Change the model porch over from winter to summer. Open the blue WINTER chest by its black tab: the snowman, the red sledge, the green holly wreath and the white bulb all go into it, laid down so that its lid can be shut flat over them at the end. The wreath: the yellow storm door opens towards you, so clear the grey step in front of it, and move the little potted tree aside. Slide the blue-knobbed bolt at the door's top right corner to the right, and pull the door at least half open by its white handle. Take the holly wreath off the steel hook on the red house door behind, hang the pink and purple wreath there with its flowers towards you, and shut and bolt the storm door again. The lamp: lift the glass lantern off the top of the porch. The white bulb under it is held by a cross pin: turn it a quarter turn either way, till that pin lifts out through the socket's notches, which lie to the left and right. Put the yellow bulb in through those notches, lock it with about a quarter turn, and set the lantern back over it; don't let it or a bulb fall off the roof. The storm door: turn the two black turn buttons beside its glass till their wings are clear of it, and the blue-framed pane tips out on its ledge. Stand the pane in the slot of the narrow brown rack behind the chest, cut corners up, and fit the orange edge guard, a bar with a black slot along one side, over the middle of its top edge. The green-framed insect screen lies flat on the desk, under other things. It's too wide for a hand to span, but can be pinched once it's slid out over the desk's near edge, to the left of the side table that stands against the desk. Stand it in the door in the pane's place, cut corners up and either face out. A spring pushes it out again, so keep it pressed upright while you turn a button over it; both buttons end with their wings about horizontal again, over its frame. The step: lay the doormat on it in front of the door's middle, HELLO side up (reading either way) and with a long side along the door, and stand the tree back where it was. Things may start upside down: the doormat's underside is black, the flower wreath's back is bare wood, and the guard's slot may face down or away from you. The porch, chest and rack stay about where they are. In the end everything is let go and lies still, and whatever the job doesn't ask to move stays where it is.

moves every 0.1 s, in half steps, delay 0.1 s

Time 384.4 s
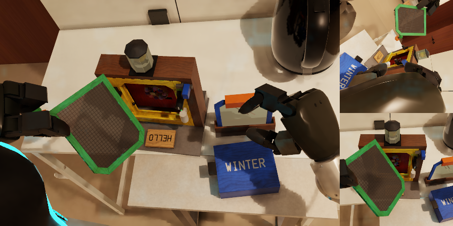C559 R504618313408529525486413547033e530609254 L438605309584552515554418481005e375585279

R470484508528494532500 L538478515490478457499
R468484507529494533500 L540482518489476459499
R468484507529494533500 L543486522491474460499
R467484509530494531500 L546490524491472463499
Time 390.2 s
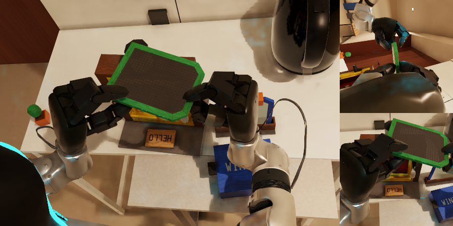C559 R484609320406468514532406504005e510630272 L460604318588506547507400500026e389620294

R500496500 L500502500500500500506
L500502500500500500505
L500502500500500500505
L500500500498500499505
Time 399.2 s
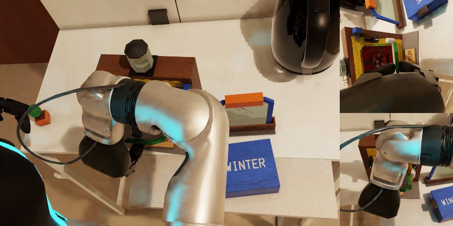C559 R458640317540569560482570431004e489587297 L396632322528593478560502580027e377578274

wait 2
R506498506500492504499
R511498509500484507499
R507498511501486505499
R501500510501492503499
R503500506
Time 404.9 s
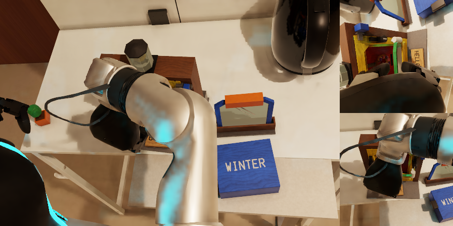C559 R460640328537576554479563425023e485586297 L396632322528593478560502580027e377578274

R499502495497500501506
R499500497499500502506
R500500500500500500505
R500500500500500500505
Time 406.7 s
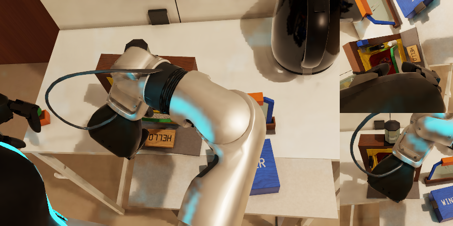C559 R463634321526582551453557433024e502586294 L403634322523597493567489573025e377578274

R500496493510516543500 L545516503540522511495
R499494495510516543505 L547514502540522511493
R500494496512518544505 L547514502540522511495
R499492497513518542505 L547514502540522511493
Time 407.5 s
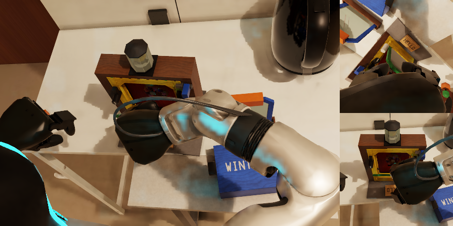C559 R466637319500583555416530455024e522599280 L419640324516593533584469545012e374588277

R503486502517518542506 L548510500541522512500
R504486500517518542506 L548510500541522512500
R504486500517518542505 L549508498542524511500
R504486500516518541505 L549510498542524511491
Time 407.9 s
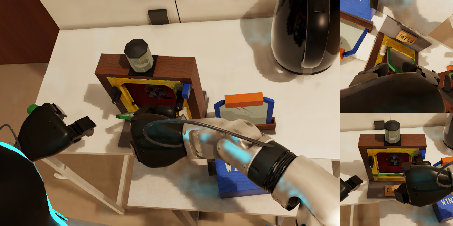C559 R468638319488578561406510469025e526605271 L427643324516584552590466526011e373600279

R506486501516518541505 L548508500542524511491
R506486501516518541505 L548508500542524511500
R509488501517518542505 L548508500542524511500
R510488499517520542506 L549508498542524511500
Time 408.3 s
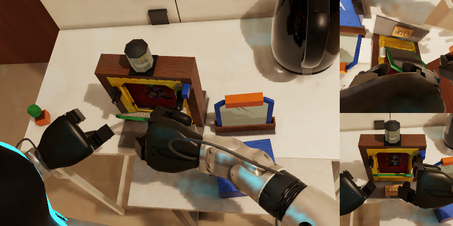C559 R470638319478571567403487481025e527611264 L435645325519571568594468507000e376610281

R510486499516520541506 L550508497542524511500
R511488502516520541506 L550508497541524510500
R511488502515520538505 L549506496539522509500
R509490501510514527505 L533502496527516506500
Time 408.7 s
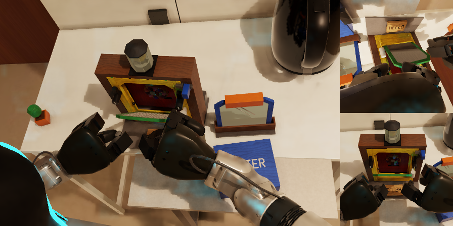C559 R472638319471560575407464493026e526617259 L443648326524555580596475488000e380617283

R510490499510514527505 L520496493515510502500
R509494496511516534505 L511492493507506500500
R512496495511520541505 L512490491504506498500
R515494497512520539505 L511490493502504497500
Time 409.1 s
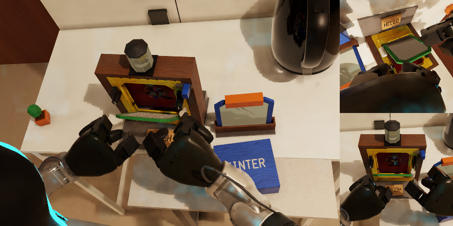C559 R473638319469550581415447500026e524623255 L444649326525551582596478484000e381619284

R515494497512520539505 L509490492502504497500
R515496497511522541505 L508492493
R515498495511522541505 L506494494
R515498495509522540505 L504498498
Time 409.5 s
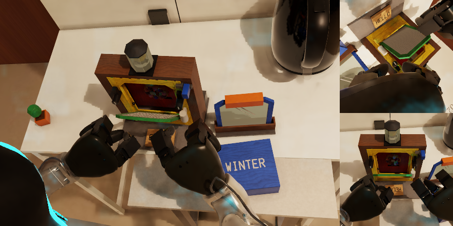C559 R476637319469538587431428507026e519630252 L445648325527550582596477483000e381619284

R515498495509520540505
R516498493509520540505 Le501494510
R510500494507514525505 Le501494510
R506498494505506512505
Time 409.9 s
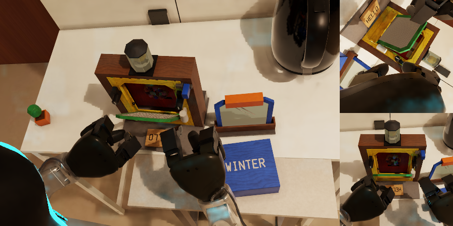C559 R478637319474527593449414511026e514635250 L446647325529549582595477481000e381619285

R499496495502500504505 L496504500
R495496493501498503505 L496502502
R494498494501498503505
R492498493501498503505
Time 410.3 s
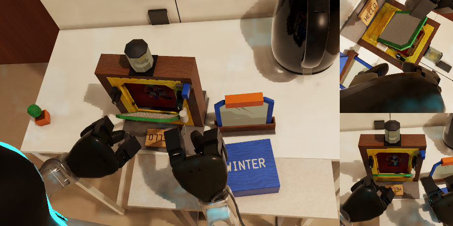C559 R479637319474526593450414510026e513635249 L446648325528550582596477482000e381619285

R494498494501498503505
R496496495502498501505
R495498497500498500505
R497500498500498500505
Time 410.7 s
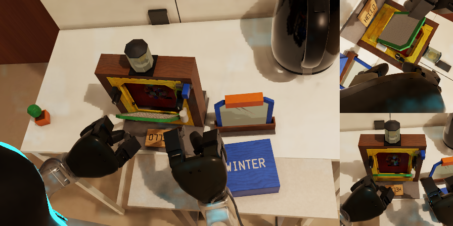C559 R479637319473525593451413510026e513635249 L446648325528550582596477482000e381619285

R498500499500500500505
R500502500500500500505
R500502500498500499505
R500502500500500500505 L508490509
R500500500500500500505 L517482519
R500500500500500500505 L523472525
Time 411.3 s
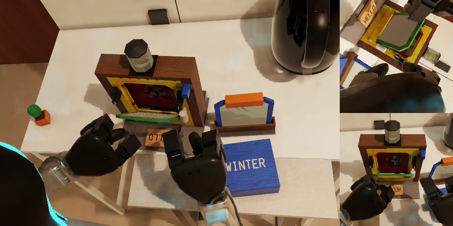C559 R478637319473525593451413510026e513635249 L446647327527550582596478482000e382618287

R500500500500500500505 L526464522
R500500500500500500505 L523464529
R500500500500500500505 L516468537
R500500500500500500505 L510474543
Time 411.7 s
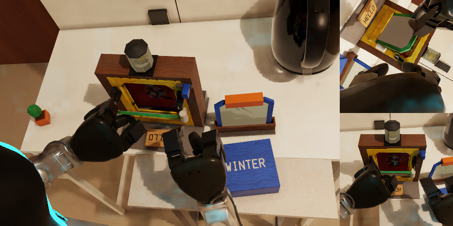C559 R478637319473525593451413510026e513635249 L450641332527550582596477482000e384616291

L508482539
L506488534
L504492521
L503492518
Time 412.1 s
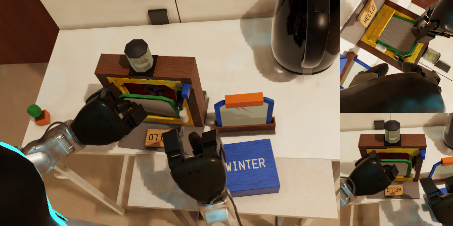C559 R478637319473525593451413510026e513635249 L451639337527551582596478482000e385615293

L503492518
L504490521
L505492515
L505492515
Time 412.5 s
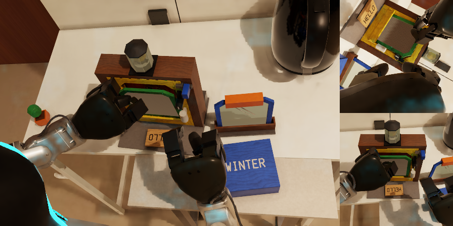C559 R478637319473525593451413510026e513635249 L451639340527551582596478482000e386615295

L504490516
L504490521
L504490516
L504492509
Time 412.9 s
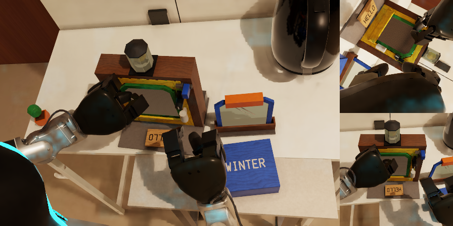C559 R478637319473526593451413510026e513635249 L451638342527551582596478482000e387615295

L503492506
L504492505
L502492504
L502492504
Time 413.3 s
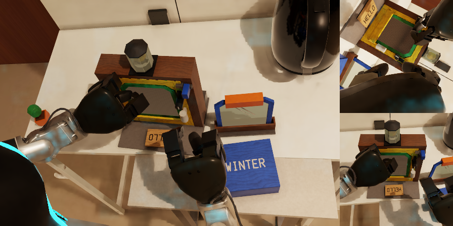C559 R478637319473526593451413510026e513635249 L451638342527551582596477482000e387615296

L502492504
L501494503
hold
hold
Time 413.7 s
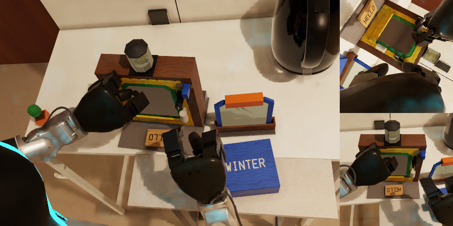C559 R478637319473526593451413510026e513635249 L452638342528551582596477482000e387615296

hold
R497506517498496499500
R495510532498492499500
R494512538498492499500
R498512531498494499500
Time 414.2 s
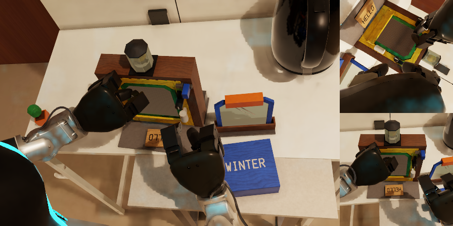C559 R477638323470526592449414508026e512636252 L452638342528551582596477482000e387615296

R501508519
R500506516499502502500
R497502517
R498502520501506503500
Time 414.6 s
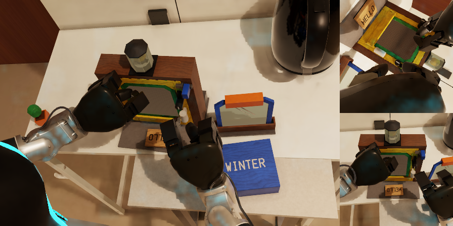C559 R476639325468526591449414507027e511636255 L452638342528551582596477482000e387615296

R501502519500508500500
R499502518502510501500
R499502518500508500500
R499502513
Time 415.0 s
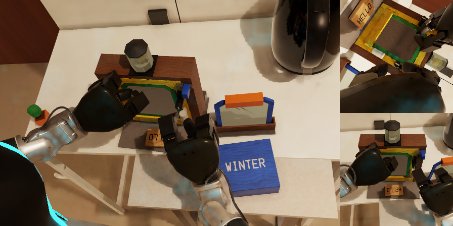C559 R475640328472526592451413509027e509637257 L452638342528551582596477482000e387615296

R502500508
hold
hold
hold
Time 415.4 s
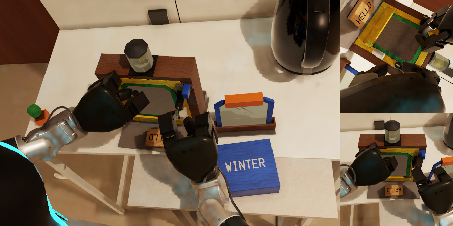C559 R475640329473526593450414510027e508637258 L452638342528551582596477482000e387615296

hold
hold
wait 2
R497500510
R496500519
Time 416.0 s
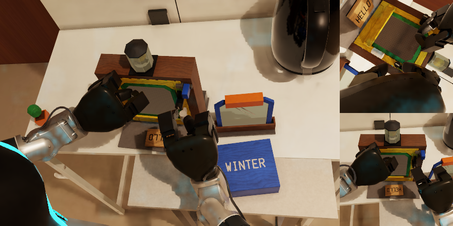C559 R475640330473526593450414510027e508637259 L452638342528551582596477482000e387615296

R497502521
R498504515
R499504513
R499504513
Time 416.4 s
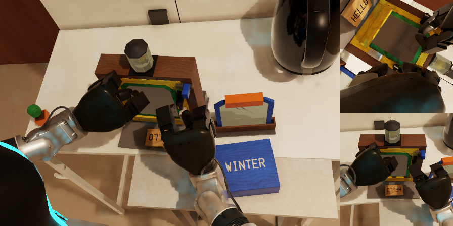C559 R474640333473527593450414510027e506637262 L452638342528551582596477482000e387615296

R498504515
R498504515
R498502511
R500500504
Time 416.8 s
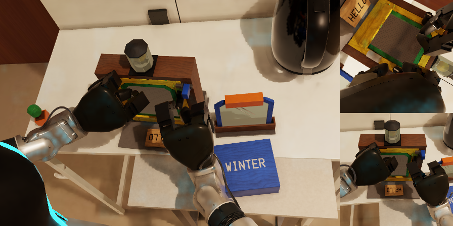C559 R474641335473527593450414510027e505638263 L452638342528551582596477482000e387615296

R502498501502500501471
R500498500502500501471
R500498500502500501482
R502500501501500503492
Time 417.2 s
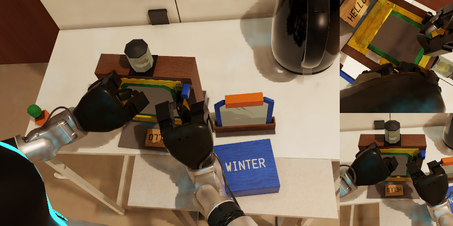C559 R474641335473526593450414510012e505638264 L452638342528551582596477482000e387615296

R502498501501500503492
R502500501499500502492
hold
hold
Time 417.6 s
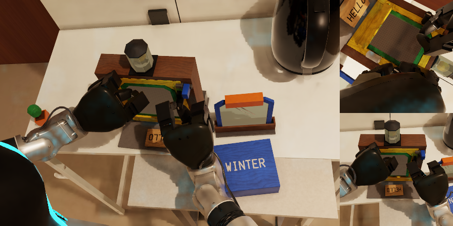C559 R474641335473526593451414510012e505638264 L452638342528550582596477482000e387615296

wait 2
L501502503
L501502505
L501502505
L501502505
R501500498498500483492 L501500505
R501500498496500467492 L501502505
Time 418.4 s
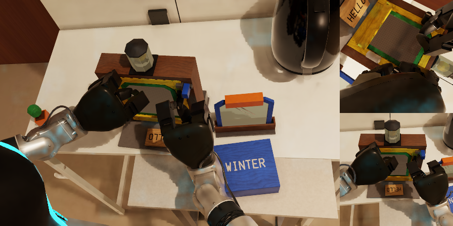C559 R474641336473527592449414510012e506637264 L452638343528550582595477481000e387615296

R499500497494500458492 L500502504
R498500496494502458492 L500500504
R498500496494500455492 L500500504
R498500496494500455492
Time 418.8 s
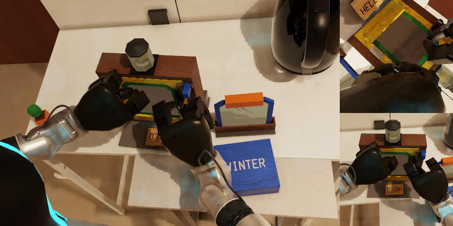C559 R474642336481538591429431514012e511634264 L452638343528550582595477481000e388615296

R498500496494500455492
R498500496494500458492
R498500496493498457492
R498500496493498457492
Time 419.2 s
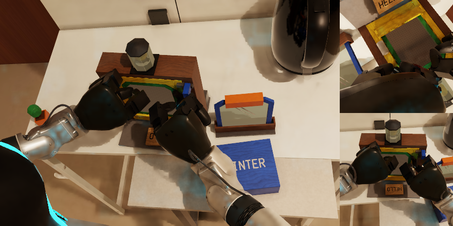C559 R475642336493546588413454517012e515629266 L452638343528550582595477481000e388615296

R498500496494498455492
R498500496494498455492
R498500496494498455492
R497500498493498457492
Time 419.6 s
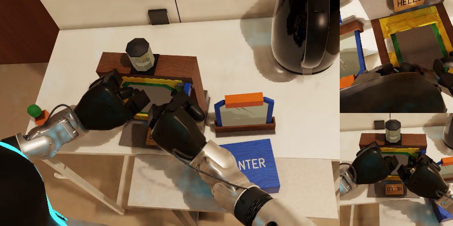C559 R475643335506551586404480519012e519624268 L452638343528550582595477481000e388615296

R497500498493498457492
R498500496493498457492
R498500496493498457492
R498500496493498457492
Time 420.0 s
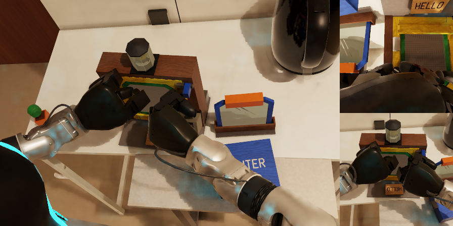C559 R476643335520552583402507519012e521618271 L452638343528550582595477481000e388615296

R498500496493498457492e505458528
R498500496491498456492e501456531
R498502496491498456492
R498500496492498458492
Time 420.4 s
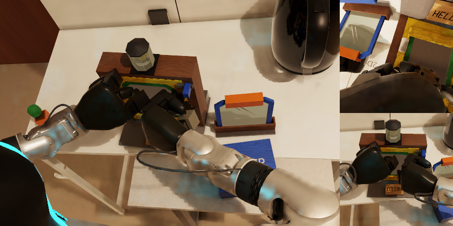C559 R476643335533548581408535517012e522611276 L452638343528550582595477481000e388615296

R498500499492498458492
R498500499492498458492
R498498499495498472492
R498500499496498486492
